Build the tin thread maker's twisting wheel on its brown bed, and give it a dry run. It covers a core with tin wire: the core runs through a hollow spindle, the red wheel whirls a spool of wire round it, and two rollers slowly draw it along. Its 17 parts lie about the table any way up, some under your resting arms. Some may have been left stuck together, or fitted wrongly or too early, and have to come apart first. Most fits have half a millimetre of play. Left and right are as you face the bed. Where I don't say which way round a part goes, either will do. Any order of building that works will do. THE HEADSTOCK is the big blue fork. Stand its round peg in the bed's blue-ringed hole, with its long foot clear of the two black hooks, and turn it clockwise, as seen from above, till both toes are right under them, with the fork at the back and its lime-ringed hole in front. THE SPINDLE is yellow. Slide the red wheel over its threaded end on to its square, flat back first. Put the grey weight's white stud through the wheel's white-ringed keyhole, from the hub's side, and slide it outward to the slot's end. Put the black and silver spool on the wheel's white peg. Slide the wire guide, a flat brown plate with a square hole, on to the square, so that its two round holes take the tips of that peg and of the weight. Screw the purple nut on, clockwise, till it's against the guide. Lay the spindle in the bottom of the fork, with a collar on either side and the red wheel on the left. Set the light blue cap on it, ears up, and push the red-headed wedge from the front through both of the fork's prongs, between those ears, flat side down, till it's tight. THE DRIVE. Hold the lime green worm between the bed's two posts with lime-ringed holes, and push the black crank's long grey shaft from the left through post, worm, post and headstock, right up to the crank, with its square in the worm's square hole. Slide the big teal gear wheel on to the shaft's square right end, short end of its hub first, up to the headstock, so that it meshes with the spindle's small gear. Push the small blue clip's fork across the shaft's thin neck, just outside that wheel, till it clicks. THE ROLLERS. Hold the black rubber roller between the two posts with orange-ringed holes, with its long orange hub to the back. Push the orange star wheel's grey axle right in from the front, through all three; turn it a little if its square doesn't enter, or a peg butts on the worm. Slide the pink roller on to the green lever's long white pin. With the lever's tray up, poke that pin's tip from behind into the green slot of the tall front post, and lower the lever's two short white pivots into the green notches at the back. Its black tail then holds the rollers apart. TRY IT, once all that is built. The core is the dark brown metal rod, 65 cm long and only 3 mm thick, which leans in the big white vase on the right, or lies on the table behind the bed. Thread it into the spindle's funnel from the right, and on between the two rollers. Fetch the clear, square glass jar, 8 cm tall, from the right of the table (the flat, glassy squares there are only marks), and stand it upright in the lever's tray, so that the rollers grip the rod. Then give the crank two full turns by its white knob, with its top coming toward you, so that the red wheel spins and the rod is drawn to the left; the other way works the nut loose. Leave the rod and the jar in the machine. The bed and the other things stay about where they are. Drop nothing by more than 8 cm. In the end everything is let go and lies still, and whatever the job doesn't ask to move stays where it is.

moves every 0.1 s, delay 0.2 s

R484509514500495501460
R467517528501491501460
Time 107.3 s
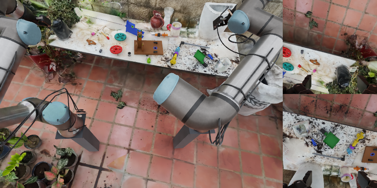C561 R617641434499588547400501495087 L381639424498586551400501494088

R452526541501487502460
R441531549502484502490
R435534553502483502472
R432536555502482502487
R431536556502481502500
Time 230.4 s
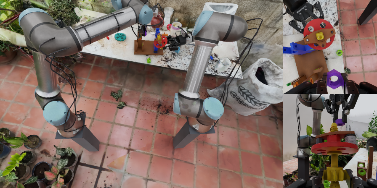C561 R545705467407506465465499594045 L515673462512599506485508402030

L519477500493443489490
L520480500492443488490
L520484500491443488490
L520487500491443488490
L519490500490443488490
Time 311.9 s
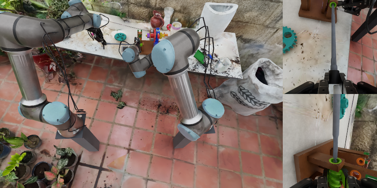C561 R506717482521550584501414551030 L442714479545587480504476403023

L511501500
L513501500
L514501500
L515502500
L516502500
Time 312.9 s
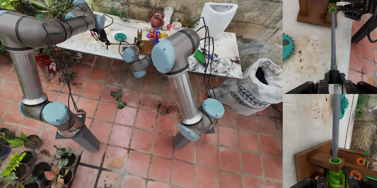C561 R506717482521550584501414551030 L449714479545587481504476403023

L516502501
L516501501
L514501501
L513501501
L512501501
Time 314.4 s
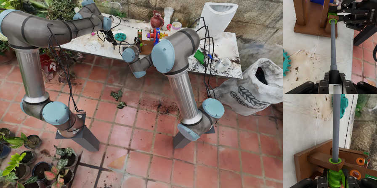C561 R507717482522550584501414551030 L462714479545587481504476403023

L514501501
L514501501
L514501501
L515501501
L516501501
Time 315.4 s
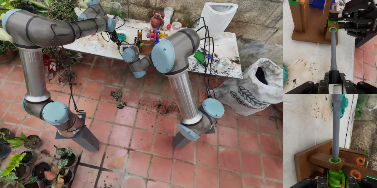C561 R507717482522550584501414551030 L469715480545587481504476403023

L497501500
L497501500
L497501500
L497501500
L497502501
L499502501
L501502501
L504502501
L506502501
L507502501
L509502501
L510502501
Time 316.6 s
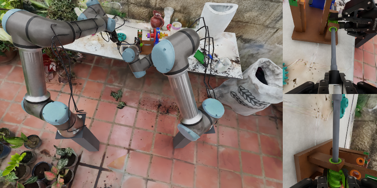C561 R507717482522550584501414551030 L469715480545587480504476403023

L510502501
L510501501
L510501501
L510501501
L510501501
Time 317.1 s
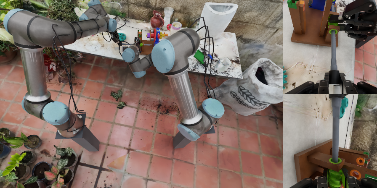C561 R507717482522550584501414551030 L471715480545587480504476403023

L510501501
L510501501
L510501501
L510502501
L510502501
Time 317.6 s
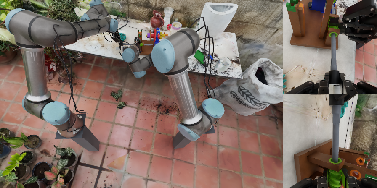C561 R507717482522550584501414551030 L473715480545587480504476403023

L510502501
L509501501
L509501501
L509501501
L510501501
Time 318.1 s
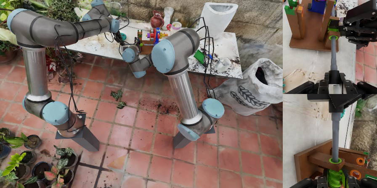C561 R507717482522550584501414551030 L476715480545587480504476403023

L510501501
L510501501
L510501501
L510502501
L510502501
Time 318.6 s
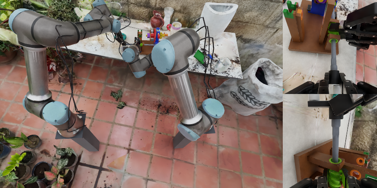C561 R507717482522550584501414551030 L478715480545587480504476403023

L510502501
L509502501
L509501501
L509501501
L509501501
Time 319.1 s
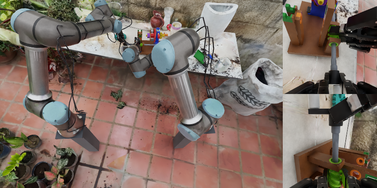C561 R507717482522550584501414551030 L481715480545587480504476403023

L509501501
L510502501
L510502501
L510502501
L510501501
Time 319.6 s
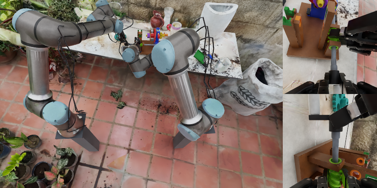C561 R507717482522550584501414551030 L483716480545587480504476403023

L510501501
L510501501
L510501501
L510502501
L510502501
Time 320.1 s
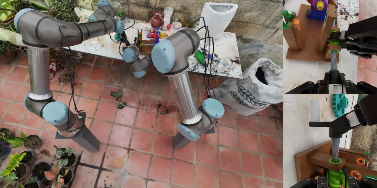C561 R507717482522550584501414551030 L485716480545587480504476403023

L510502501
L510502501
L509502501
L509502501
L509502501
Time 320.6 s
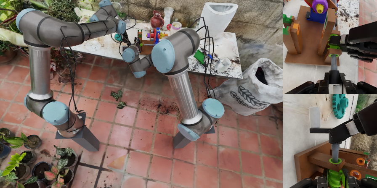C561 R507717482522550584501414551030 L488716480545587480504476403023

L509502501
L510502501
L510502501
L508502501
L506502501
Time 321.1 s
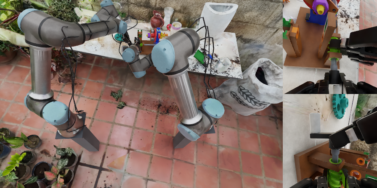C561 R507717482522550584501414551030 L490716481545587480504476403023

L504501500
L503501500
L502501500
L502501500
L502502500
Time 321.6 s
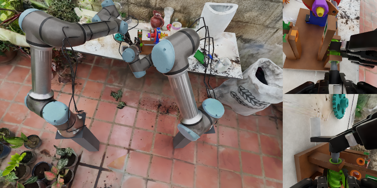C561 R507717482522550584501414551030 L491716481545587481504476403023

L502502500
L501501500
L501501500
hold
hold
L499501500
L497501501
L497501501500500501490
L497501501
L499501501
L501501501
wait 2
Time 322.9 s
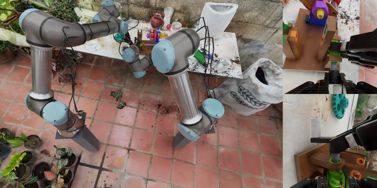C561 R507717482522550584501414551030 L492716481545587481504476403023

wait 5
L501501500
L503502500499499501490
L504502500
L505502500
L504502500
L500500500
hold
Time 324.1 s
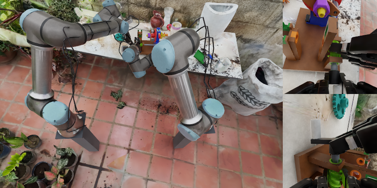C561 R507717482522550584501414551030 L492716481544588480505476403023

L499500500
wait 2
R499500500500500500514
R499500500500500500508
R499500500500500500508
R499500500500500500508
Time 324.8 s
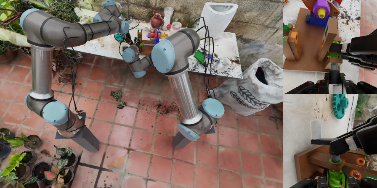C561 R507717482522550584501414551030 L492716481544588480505476403023

R500499500500500500506
hold
hold
hold
hold
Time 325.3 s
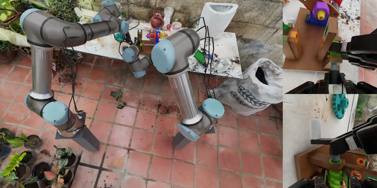C561 R507717482522550584501414551038 L492716481544588480505476403023

hold
hold
hold
hold
hold
hold
hold
hold
L500499499
L499499499
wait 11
L502500500
L503500500
L503500500
L504500500
L505500500
L505501500
L505501500
L506501500
L506501500
L500500500
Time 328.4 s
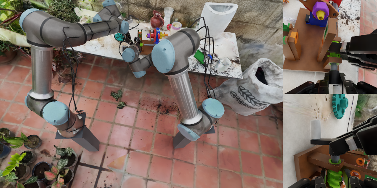C561 R507717482522550584501414551038 L493715480544588480505476403023

L500500500
hold
hold
hold
hold
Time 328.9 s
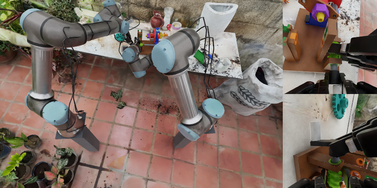C561 R507717482522550584501414551038 L493716480544588480505476403023

L500501500
L501501501
L502501501
L503501501
L504501501
L505501501
L506501501
L507501501
L507501501
L507501501
L507501501
